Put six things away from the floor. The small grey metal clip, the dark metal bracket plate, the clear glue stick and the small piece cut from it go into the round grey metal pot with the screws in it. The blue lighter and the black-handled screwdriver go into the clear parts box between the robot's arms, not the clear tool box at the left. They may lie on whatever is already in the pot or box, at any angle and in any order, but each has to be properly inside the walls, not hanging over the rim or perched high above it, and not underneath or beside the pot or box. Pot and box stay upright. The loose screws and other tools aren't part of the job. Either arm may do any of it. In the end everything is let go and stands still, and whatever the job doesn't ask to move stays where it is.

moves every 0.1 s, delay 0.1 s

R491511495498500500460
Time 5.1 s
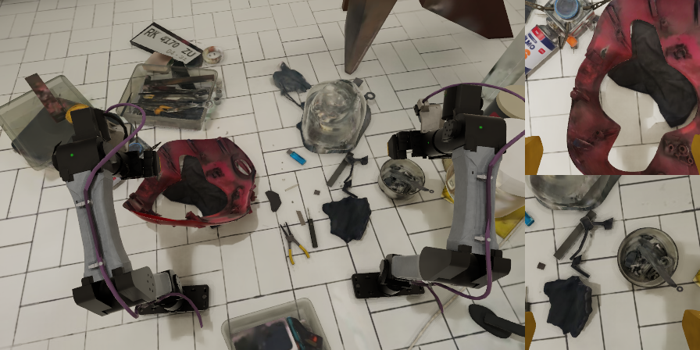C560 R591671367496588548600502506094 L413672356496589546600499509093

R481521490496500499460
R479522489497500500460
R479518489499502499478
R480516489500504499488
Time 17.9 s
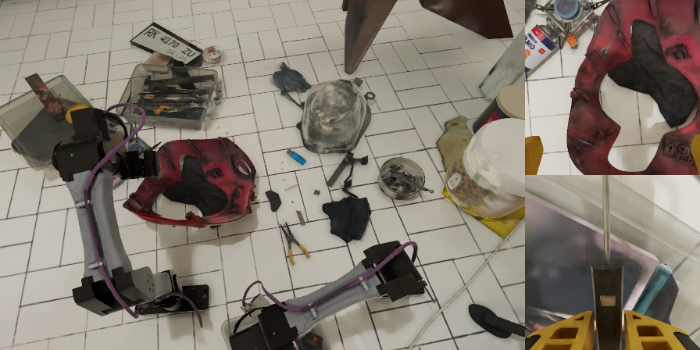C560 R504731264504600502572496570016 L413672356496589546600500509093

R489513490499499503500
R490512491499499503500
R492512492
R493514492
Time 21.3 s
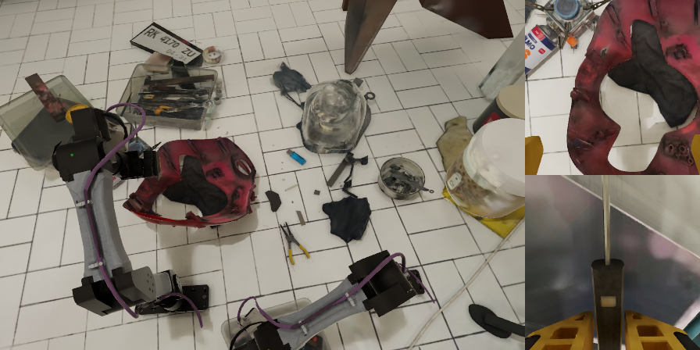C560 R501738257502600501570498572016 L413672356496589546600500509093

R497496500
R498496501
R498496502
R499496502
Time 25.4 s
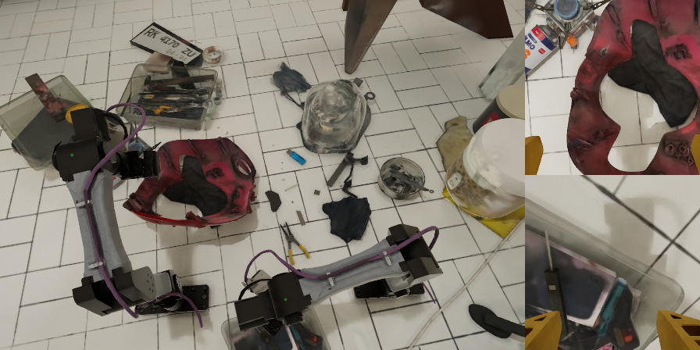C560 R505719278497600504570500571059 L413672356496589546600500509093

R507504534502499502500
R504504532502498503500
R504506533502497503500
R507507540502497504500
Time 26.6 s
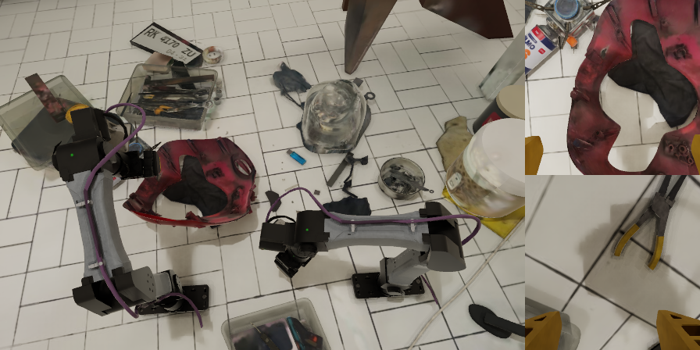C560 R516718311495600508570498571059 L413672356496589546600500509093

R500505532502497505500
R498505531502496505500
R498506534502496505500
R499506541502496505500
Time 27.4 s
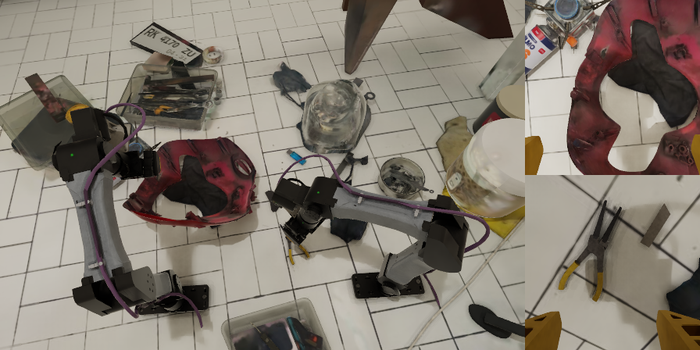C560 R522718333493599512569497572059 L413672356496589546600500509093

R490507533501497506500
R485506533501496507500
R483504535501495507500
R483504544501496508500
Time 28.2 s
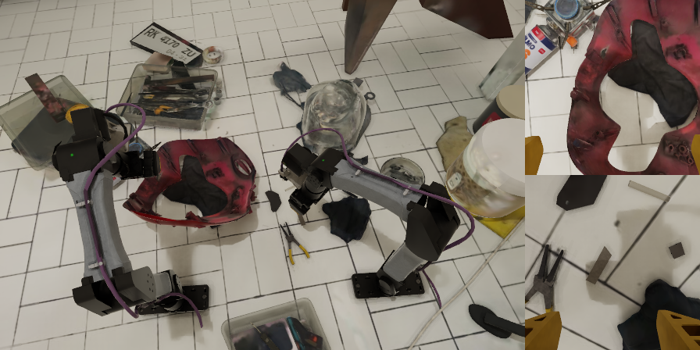C560 R526718355491599515569495572059 L413672356496589546600500509093

R485506536501498508500
R485506536501497508500
R484505538501496508500
R483505547501496508500
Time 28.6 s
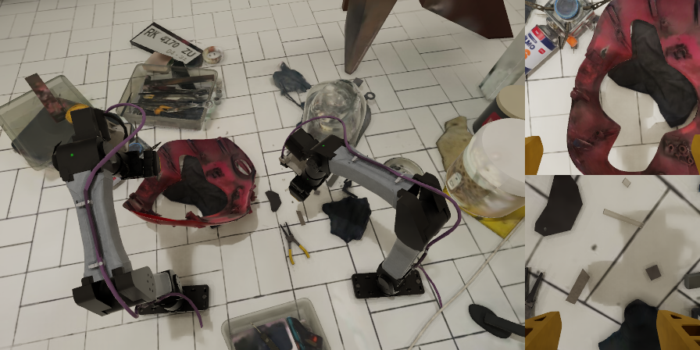C560 R526718366489598516569496573059 L413672356496589546600500509093

R486506537501497507500
R487507536501497507500
R486507538501497507500
R485507547501497508500
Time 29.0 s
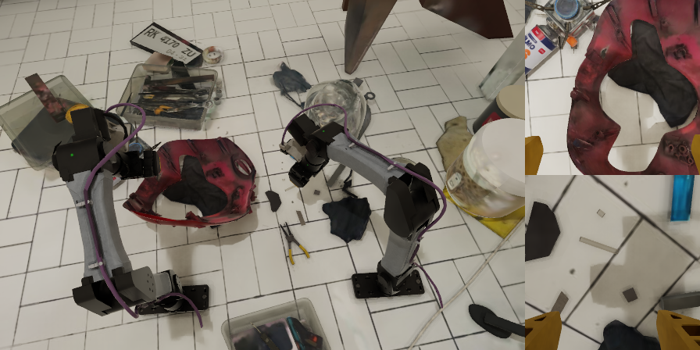C560 R526718377487598517568496573059 L413672356496589546600500509093

R489509536500498507500
R490512534499498506500
R489513536499497506500
R487515545500497507500
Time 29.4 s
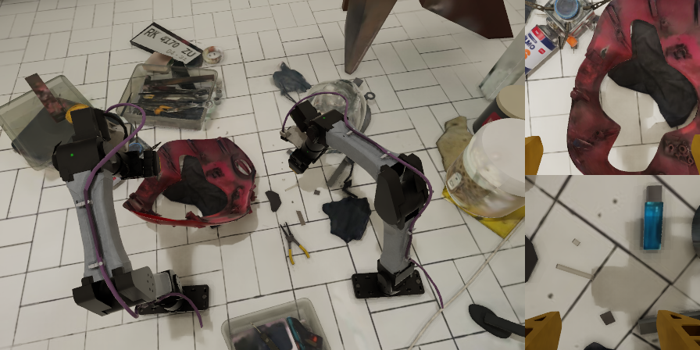C560 R525718390485597520568496573059 L413672356496589546600500509093

R491516532499497506500
R493524529498497506500
R490530528499497506500
R488534534500497507500
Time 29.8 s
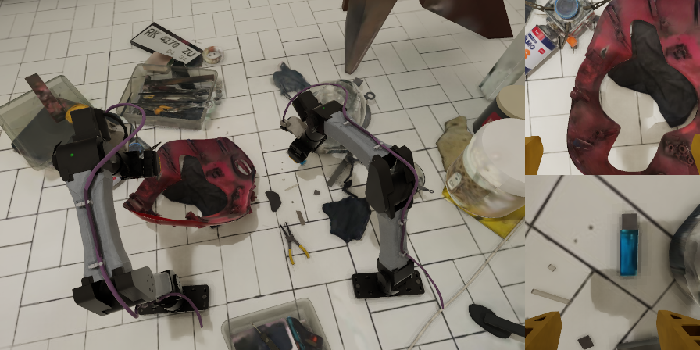C560 R526720400483596521567496574059 L413672356496589546600500509093

R489531528499498506500
R488529523501498507500
R486526518503498508500
R485526514503498508500
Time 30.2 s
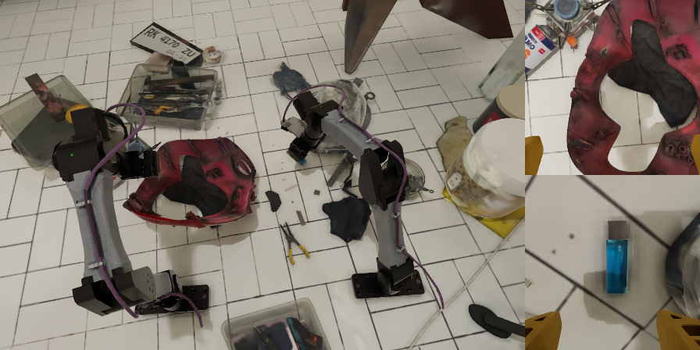C560 R527728406483597519567497574059 L413672356496589546600500509093

R487531511501498507500
R489532509500499507500
R490532509500499506500
R491531508499499506500
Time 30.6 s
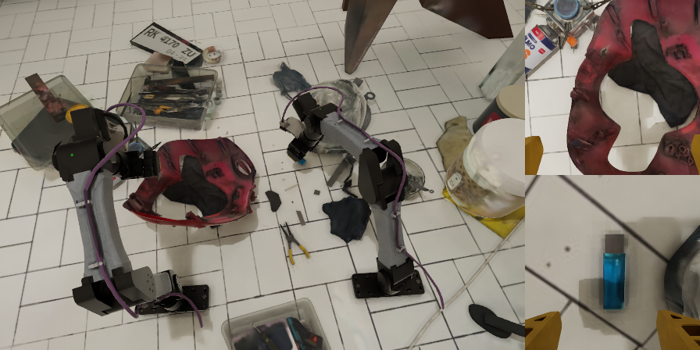C560 R526731408481596521566497575059 L413672356496589546600500509093

R491529508499499506500
R491529507499499506500
R492529506499499506500
R491527505499499505500
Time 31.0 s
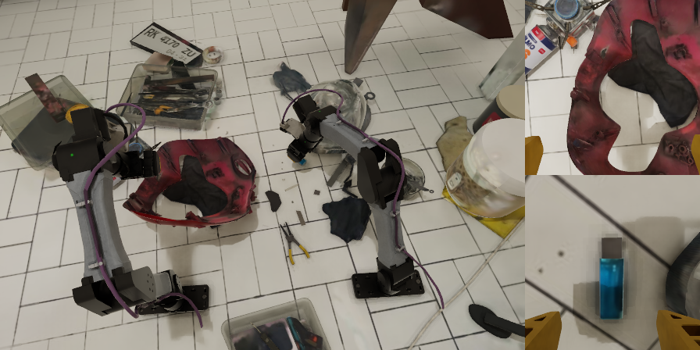C560 R526734409480596522566497575059 L413672356496589546600500509093

R491524504499499505500
R492522504499499505500
R492521503499499505500
R492521503498499505500
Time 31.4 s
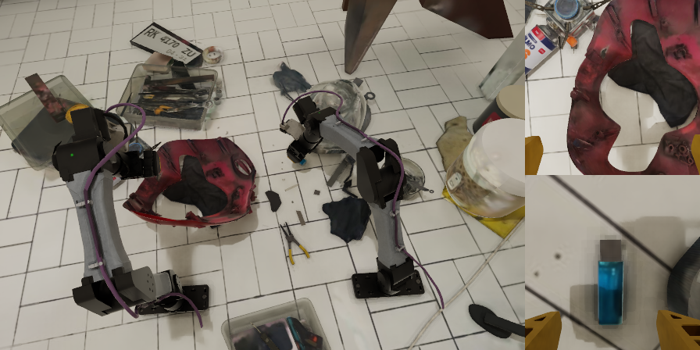C560 R525735409480595522566497575059 L413672356496589546600500509093

R492520503498499505500
R493517503499499504500
R495511503500499503500
R496502503
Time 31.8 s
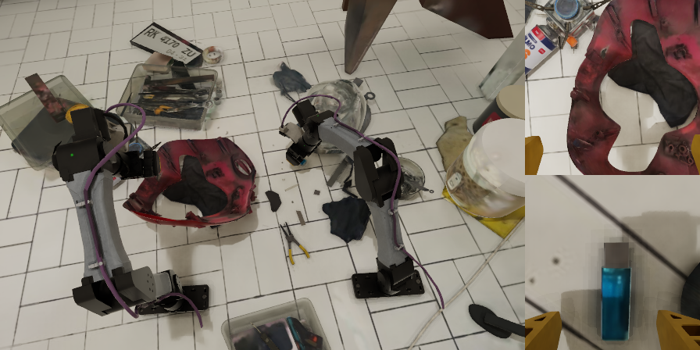C560 R524740409478595520566500575059 L413672356496589546600500509093

R497498504
R499498502
hold
hold
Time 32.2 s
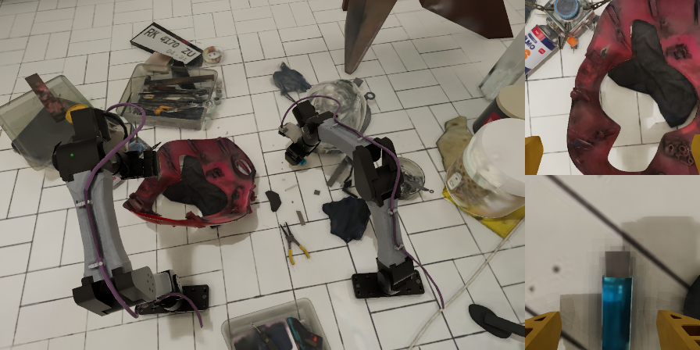C560 R523740410475595521565500576059 L413672356496589546600500509093

hold
R500504501500501500495
R500508502500502500495
R500511503500503500490
R500514503499503499490
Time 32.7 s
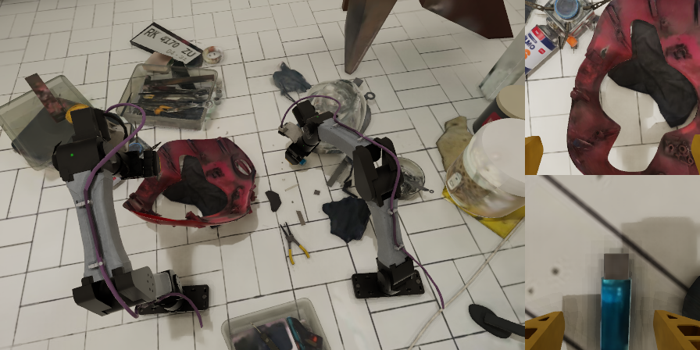C560 R523741410475594522565500576053 L413672356496589546600500509093

R500515503499503499490
R501511503499503499491
R500508503500503500494
R499506504500503500500
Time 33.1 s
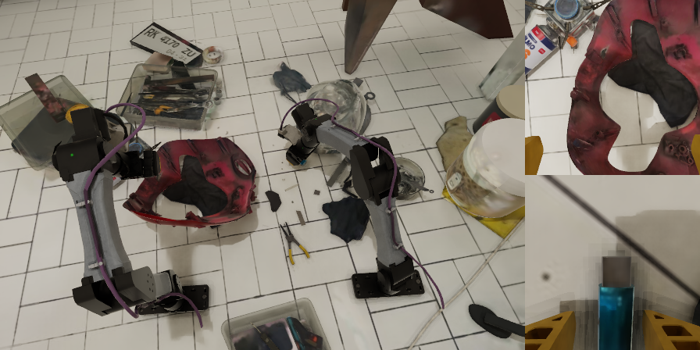C560 R523745411475595520565501576039 L413672356496589546600500509093

R499507504500503500500
R500507502500503500500
R500504502500503500500
R500502502500503500500
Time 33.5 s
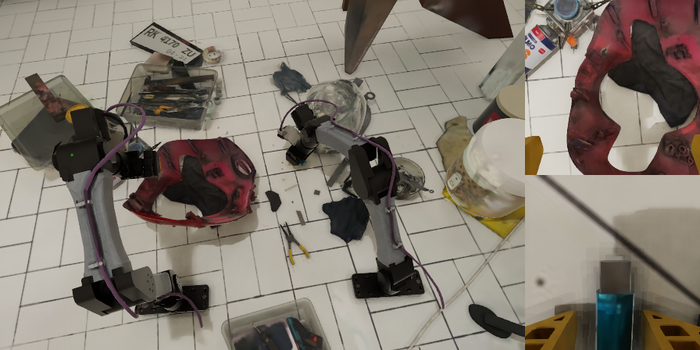C560 R523746411475595521565500576038 L413672356496589546600500509093

R500502501500503500500
R500501501500503500500
hold
hold
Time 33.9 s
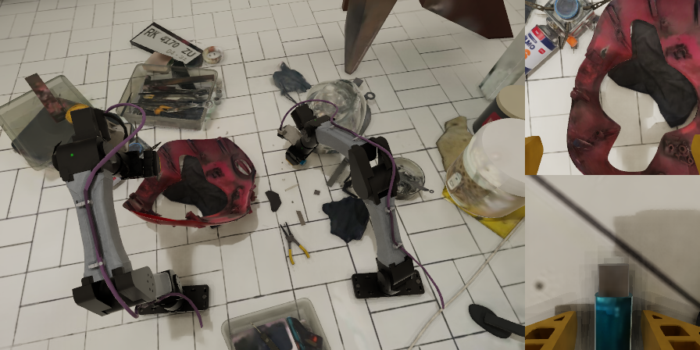C560 R522746412475594521566501575038 L413672356496589546600500509093

R501502500
R501502500
R501502500
R501502500
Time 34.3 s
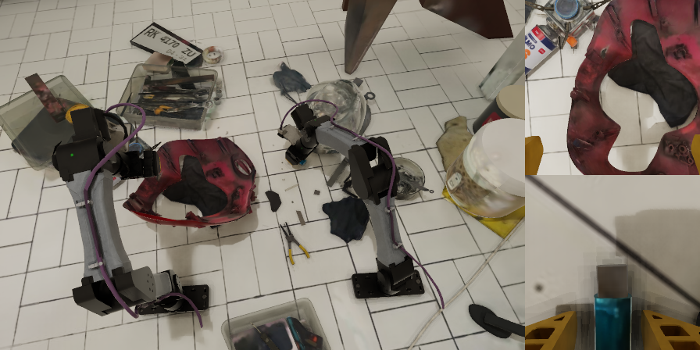C560 R522746412475594522567501574038 L413672356496589546600500509093

hold
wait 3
R500500499500500499495
R501500499500500499495
R501500500500500499490
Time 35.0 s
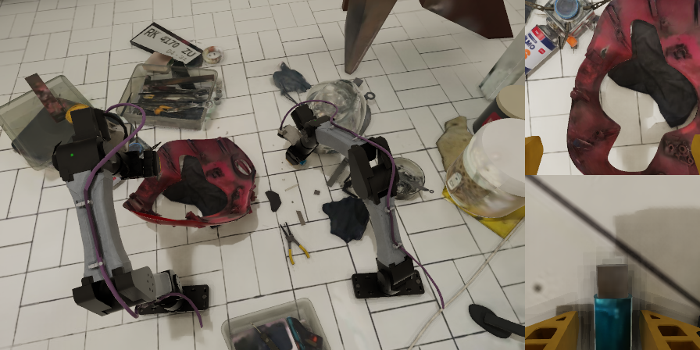C560 R523746412475594521567501574035 L413672356496589546600500509093

R501500500500500500490
R500500500500500500490
R500500500499500500490
R500499500500500500490
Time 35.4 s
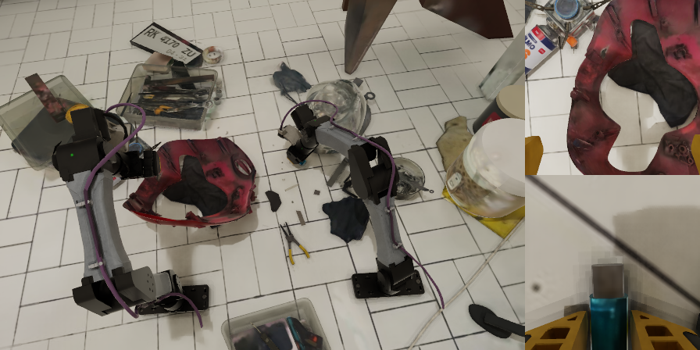C560 R523746412475595522568501574024 L413672356496589546600500509093

R500499500500500500495
R500499499500500500495
R500500500500500500495
R500500500500500500505
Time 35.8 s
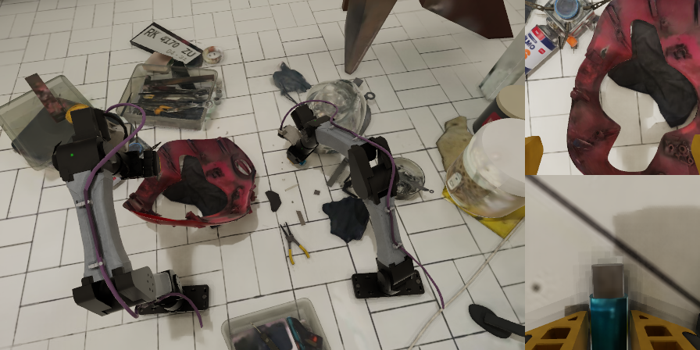C560 R523746412475595522568501574023 L413672356496589546600500509093

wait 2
R505484494
R510469489
R513453474499501500500
R515436462
R510434457502502501500
R504442456503503502500
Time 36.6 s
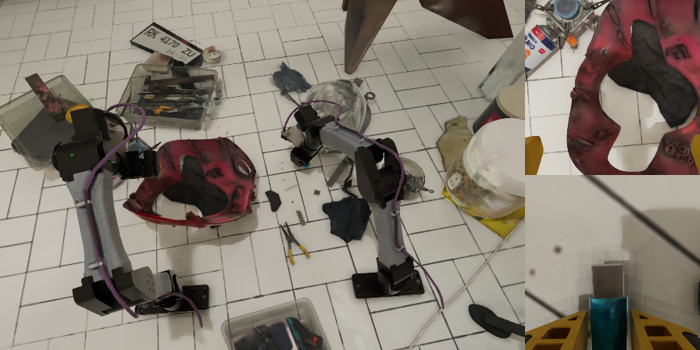C560 R526739405477595519568502573023 L413672356496589546600500509093

R500458454502503501500
R499475464
R498482464
R498483463
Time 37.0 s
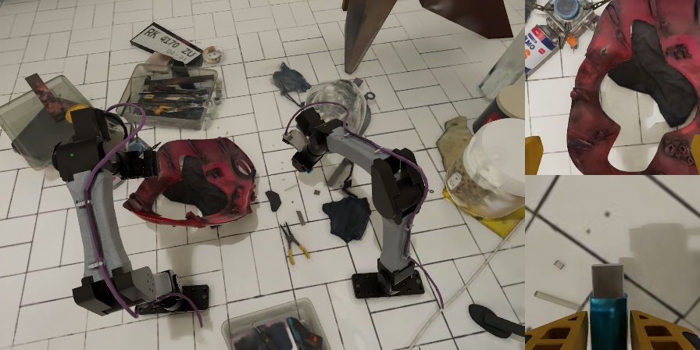C560 R526730392477595520569502572023 L413672356496589546600500509093

R496480456503503501500
R492476470505502503500
R491476473506503504500
R491479473506504504500
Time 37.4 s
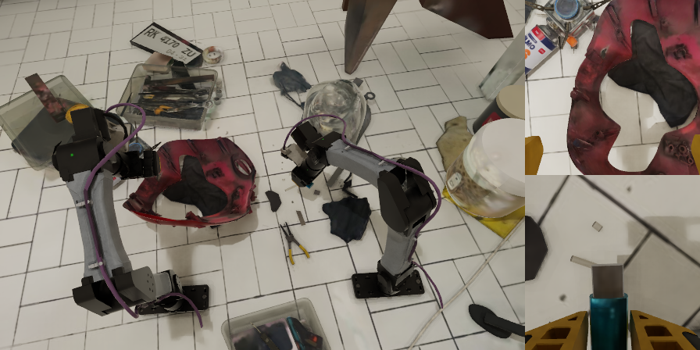C560 R525730379479596517569502572023 L413672356496589546600500509093

R492483463505504503500
R491481473505502504500
R490480474506503505500
R491482473506504505500
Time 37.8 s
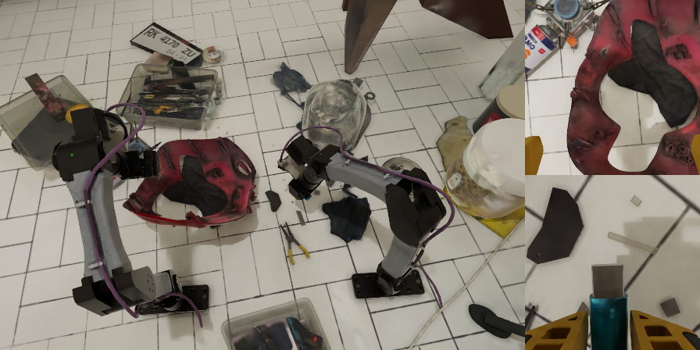C560 R522729367480596517569501572023 L413672356496589546600500509093

R492484464506504504500
R491483473505503504500
R491482475505504505500
R492484473505505504500
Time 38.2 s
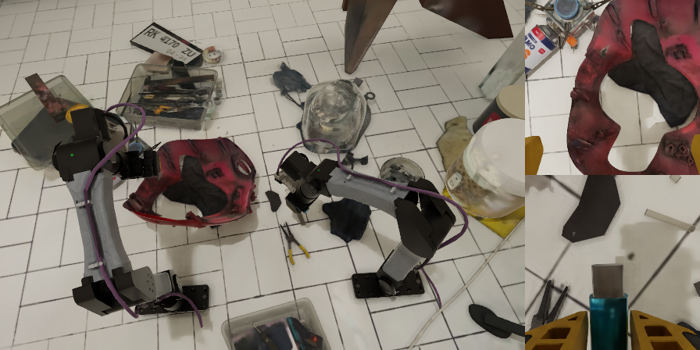C560 R519729356480596518570501572023 L413672356496589546600500509093

R493485464505505504500
R493485472505504504500
R494485473504505504500
R494486471504506504500
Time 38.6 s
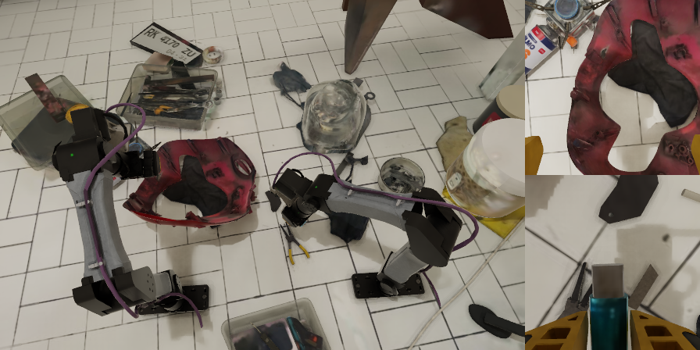C560 R516728346480596520570500571023 L413672356496589546600500509093

R495487464504505503500
R496487470503504504500
R497487473503505503500
R498489470502506502500
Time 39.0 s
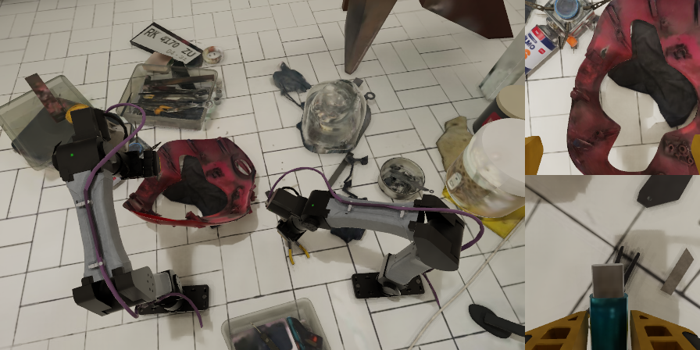C560 R512727335479595521571500571023 L413672356496589546600500509093

R497489463503506502500
R499489470502505502500
R501489473502506502500
R500489472502507501500
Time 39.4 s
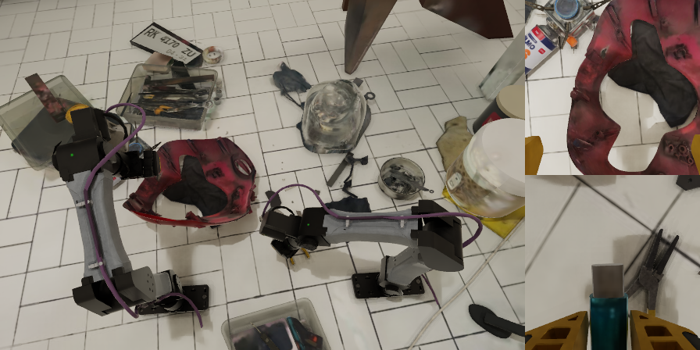C560 R508727324478595522571500570023 L413672356496589546600500509093

R498489465503506501500
R498489472502505501500
R495488475502506501500
R491489474502506501500
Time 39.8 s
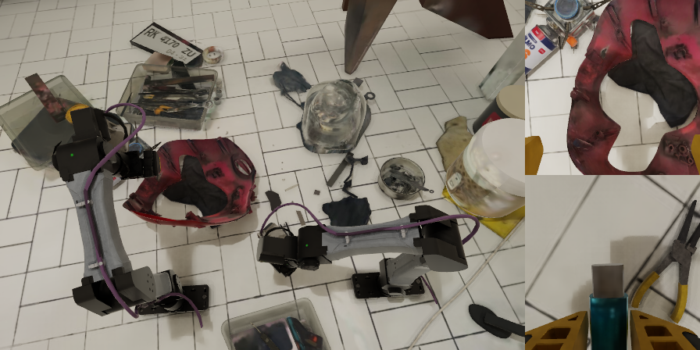C560 R507727312478595523572500569023 L413672356496589546600500509093

R489490467503506501500
R493490473502504501500
R494490475502506501500
R493489474503506501500
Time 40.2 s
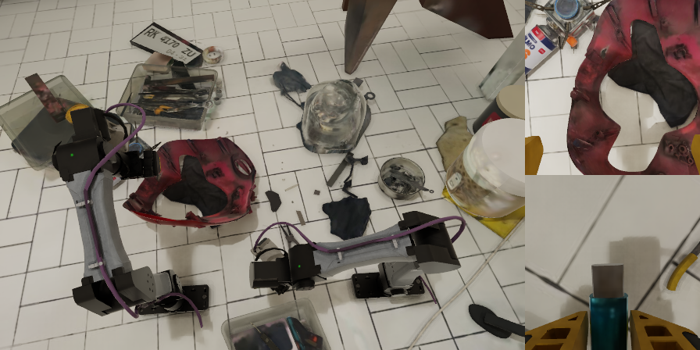C560 R503727301478595523573500568023 L413672356496589546600500509093

R490489468503506501500
R493490474503504500500
R495490476503505500500
R495490475503506500500
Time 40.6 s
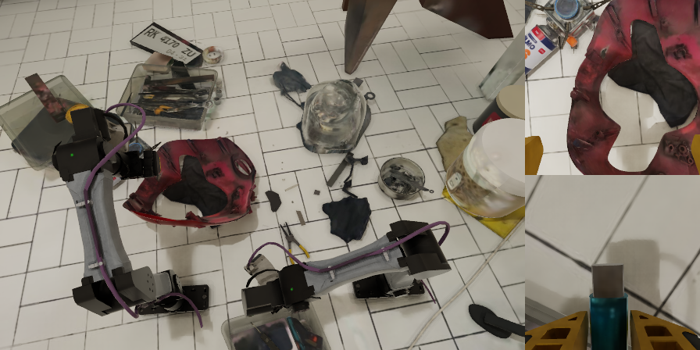C560 R498727290478595523574501567023 L413672356496589546600500509093

R492490468503505500500
R495491474503503500500
R496491476503504500500
R496491476504505500500
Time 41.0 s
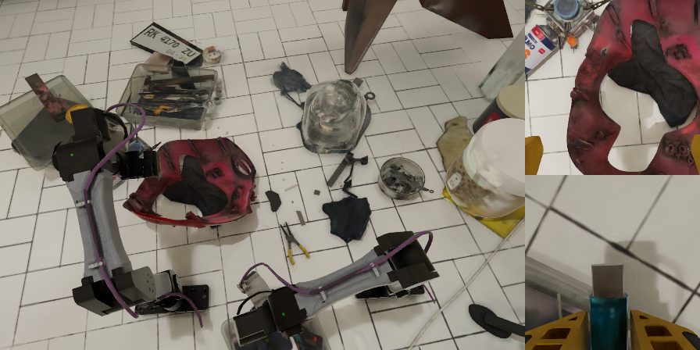C560 R494727279478595523575501566023 L413672356496589546600500509093

R492491468504505500500
R496492475504503499500
R497495477504504499500
R497497478504504499500
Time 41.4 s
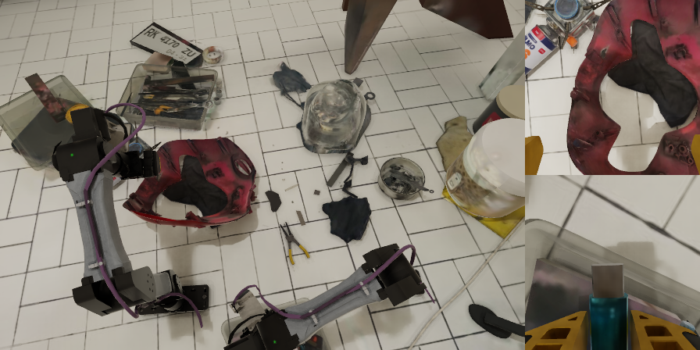C560 R490727268478595524576501564023 L413672356496589546600500509093

R495499474504504499500
R498498477504503499500
R501502486504503499500
R503505495504503499500
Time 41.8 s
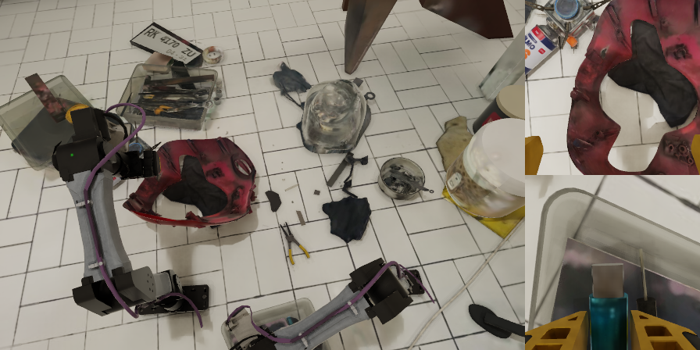C560 R487730259479595524578501563023 L413672356496589546600500509093

R502507499504502499500
R501506498504501500500
R499504496504501501500
R498502496503501502500
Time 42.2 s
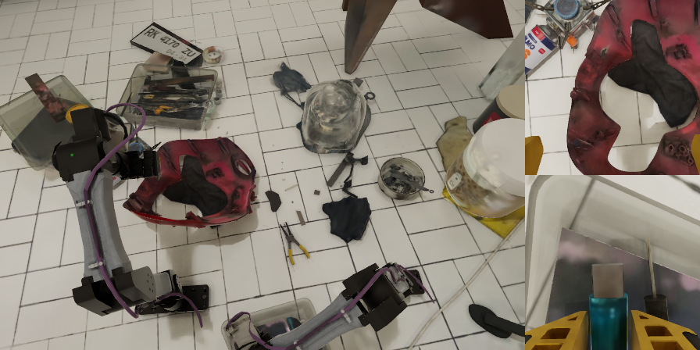C560 R487734257482595526579498561024 L413672356496589546600500509093

R496501496502501502500
R495500496502501503500
R494500495502500503500
R494499494502500503500
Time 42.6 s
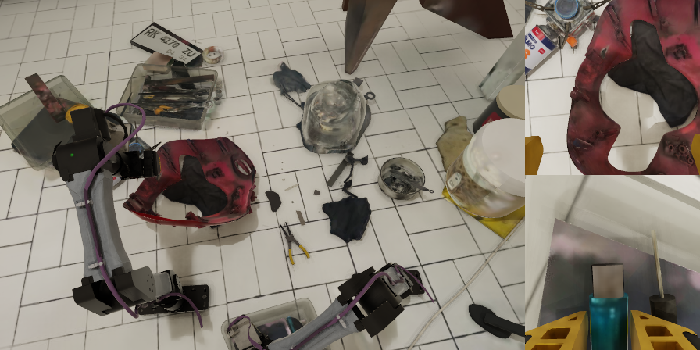C560 R488737256483595527579497561024 L413672356496589546600500509093

R494496496502500503500
R495494497501500503500
R497494499501500503500
R497494499502500503500
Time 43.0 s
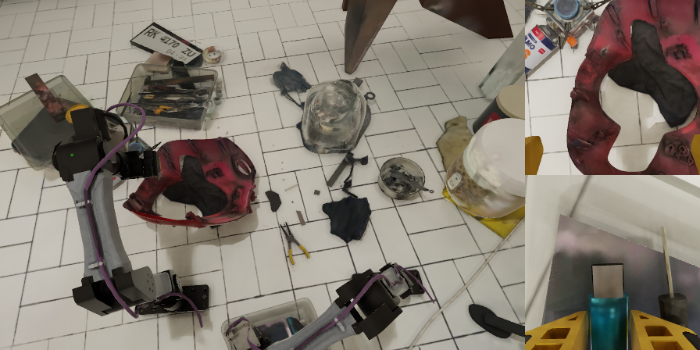C560 R487738255483595527579497561024 L413672356496589546600500509093

R497494499502500503500
R498494500502500502500
R498494500
R498495500
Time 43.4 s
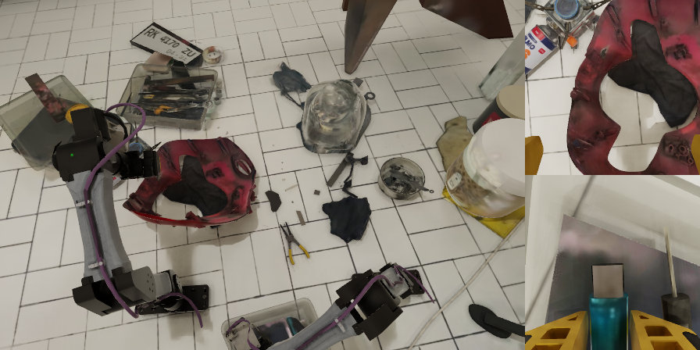C560 R487738255481594527579498561024 L413672356496589546600500509093

R499496501
R501498501
R502499502
R502499501
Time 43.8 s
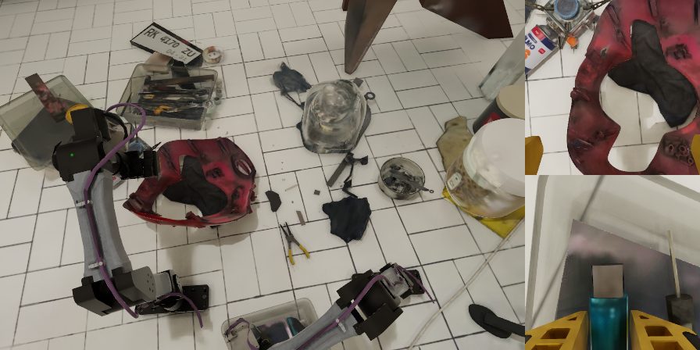C560 R486737255480594528579499561024 L413672356496589546600500509093

R502500501
R503500501
R503501502
R503501501
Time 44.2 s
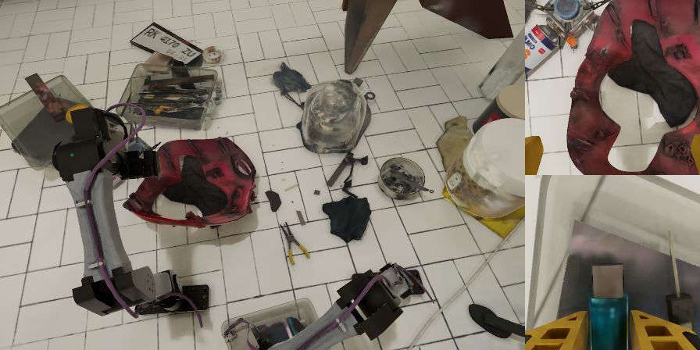C560 R486737255480594528579499561024 L413672356496589546600500509093

R502501501
hold
hold
hold
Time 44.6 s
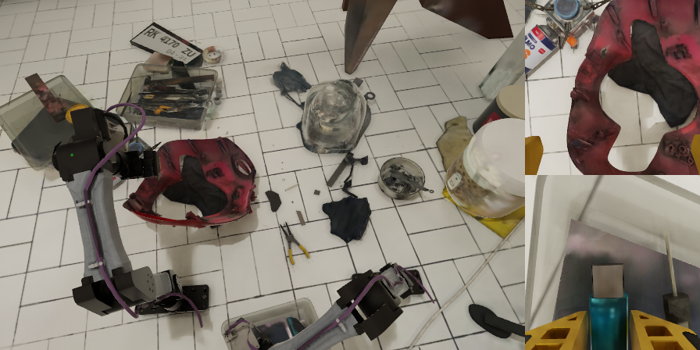C560 R486737255480594528579498561024 L413672356496589546600500509093

R501501500500500500514
R501501500500500500511
R501501500500500500506
hold
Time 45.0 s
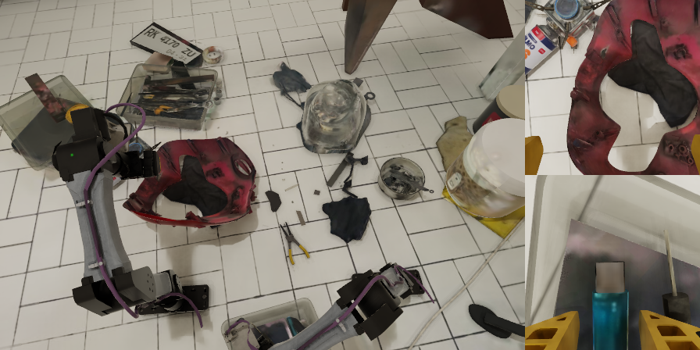C560 R486737255480594528579498561035 L413672356496589546600500509093

hold
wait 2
R504484500
R507468499501501501500
R513454513502502502500
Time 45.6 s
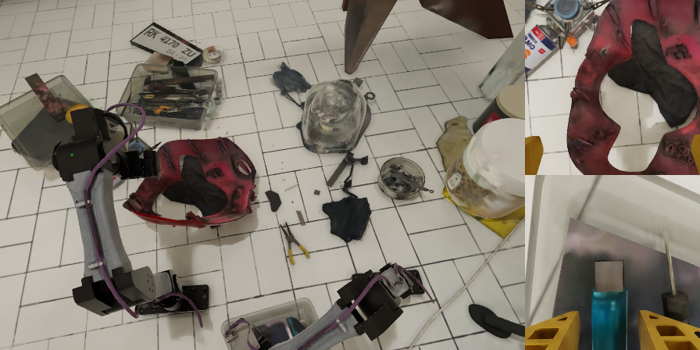C560 R487736255481594529579497561034 L413672356496589546600500509093

R515441527502502505500
R516446541502503506500
R517458549503503505500
R514474553504502503500
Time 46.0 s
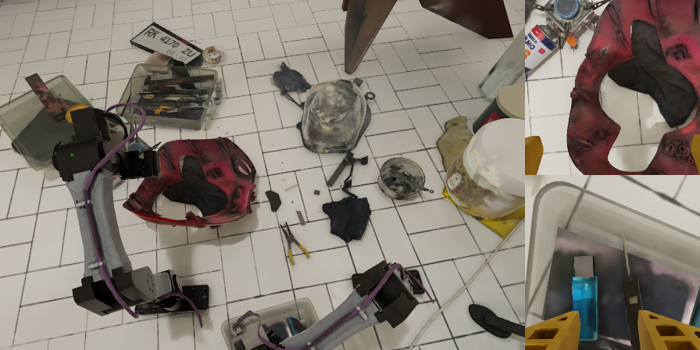C560 R492724260479593531580499559034 L413672356496589546600500509093

R508487538504501502500
R506489535503499503500
R504488535502498505500
R505487542501498506500
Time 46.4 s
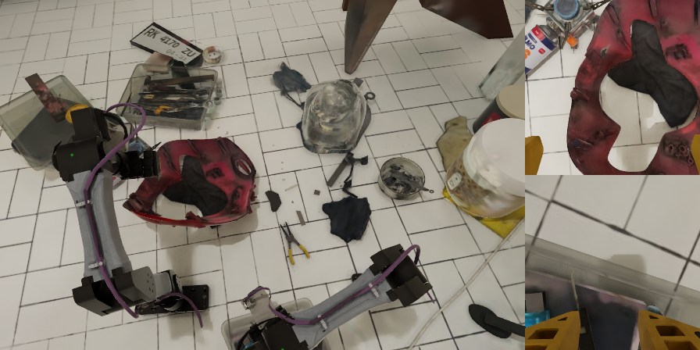C560 R498723273482592536583494556034 L413672356496589546600500509093

R497485531500499507500
R495486531500498508500
R495489532500498508500
R500490540501498508500
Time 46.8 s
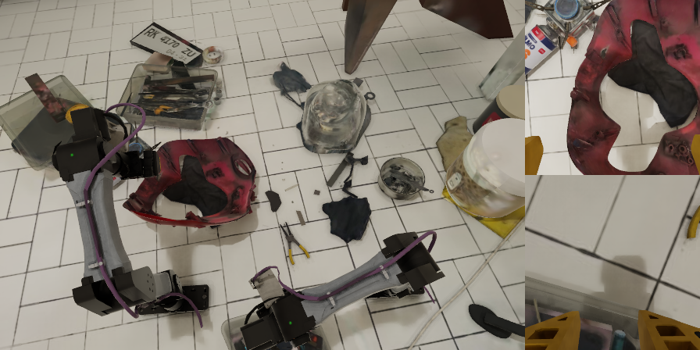C560 R502722284483591538584493554034 L413672356496589546600500509093

R496487531500498508500
R493486531501497509500
R493488533501497509500
R496490541502498508500
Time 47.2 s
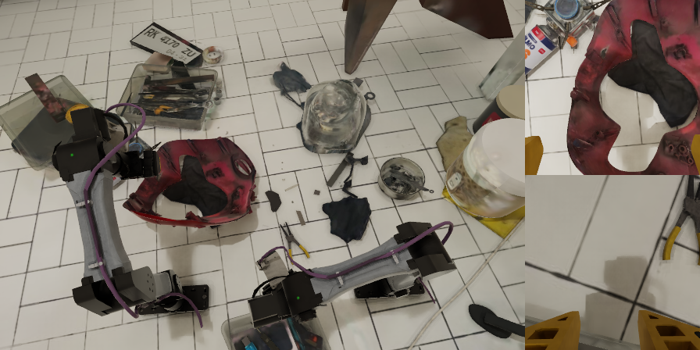C560 R505722295482590540584494553034 L413672356496589546600500509093

R494489533502498508500
R491488532502497509500
R491489534502496509500
R492489541503497509500
